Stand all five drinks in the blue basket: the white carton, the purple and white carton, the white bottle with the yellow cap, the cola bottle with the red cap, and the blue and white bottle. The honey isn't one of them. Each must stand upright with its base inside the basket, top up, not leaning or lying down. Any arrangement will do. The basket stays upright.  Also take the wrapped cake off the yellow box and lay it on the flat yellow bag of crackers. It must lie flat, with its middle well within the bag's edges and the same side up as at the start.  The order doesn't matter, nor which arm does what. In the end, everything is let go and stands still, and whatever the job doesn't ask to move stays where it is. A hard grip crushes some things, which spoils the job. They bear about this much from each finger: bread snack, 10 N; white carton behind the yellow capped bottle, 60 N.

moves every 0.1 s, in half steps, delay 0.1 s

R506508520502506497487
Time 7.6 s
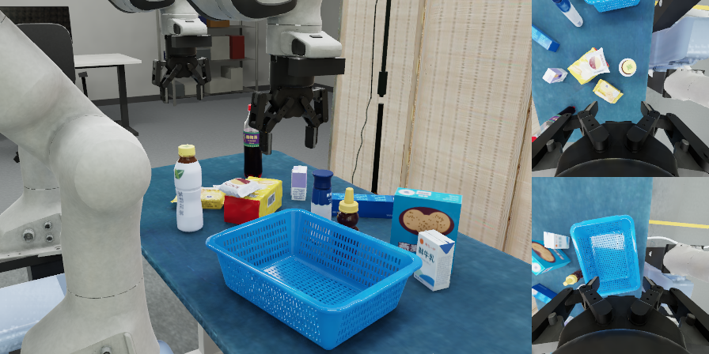C519 R508563462498600498416497446085e411477402 L446562570500600498416500446085e345477508

R514516539504514493487
R518526558502518497490
R519528561500518500500
R522524563499520502500
R522522563500520500500
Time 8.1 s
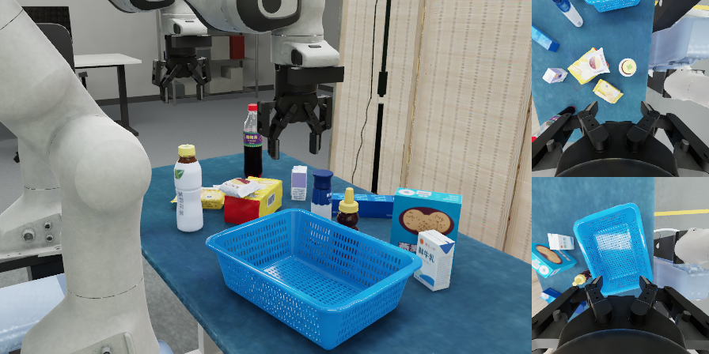C519 R512569476500600500408500460072e419473408 L446562570500600498416500446085e345477508

R521522562500520500500
R521524562500520500500
R521524562500520500500
R522524563500520500500
R522524560500520500500
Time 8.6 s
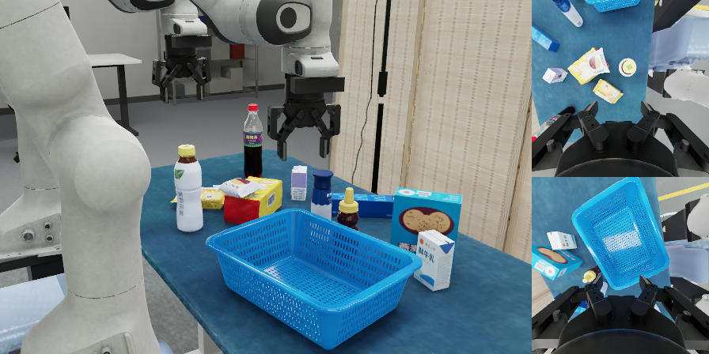C519 R517575492500600500402500478072e432470419 L446562570500600498416500446085e345477508

R522524560499520502500
R524524561498520499500
R524524561498518499500
R522526560498518499500
R522526560499520502500
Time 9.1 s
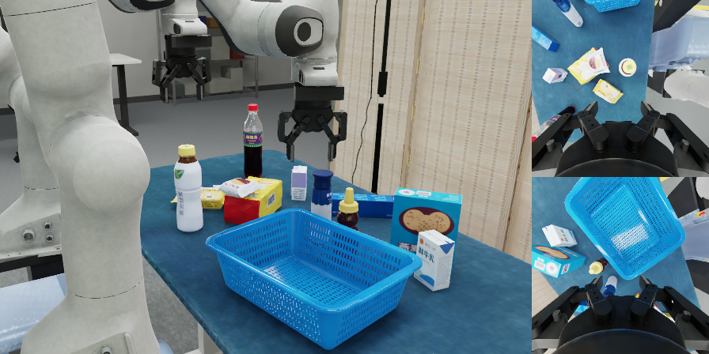C519 R522582508500600500400500496072e446471430 L446562570500600498416500446085e345477508

R524524561500520500500
R522524563500520500500
R519522556498518499500
R516520550498514499500
R515514537498512499500
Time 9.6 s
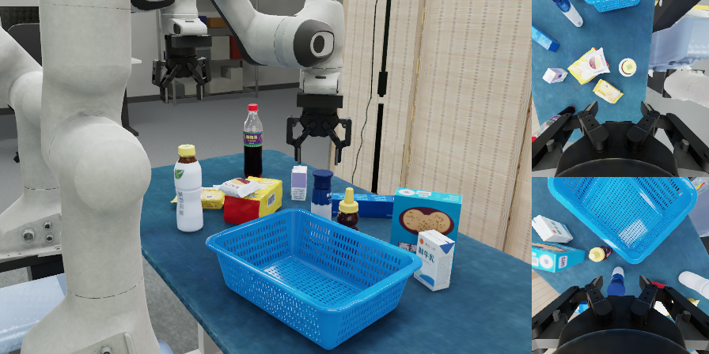C519 R527588523500600500401500513072e458474438 L446562570500600498416500446085e345477508

R511512528500510500500
R509510524500508500500
R508510521500506500500
R507508519500506500500
R506506513
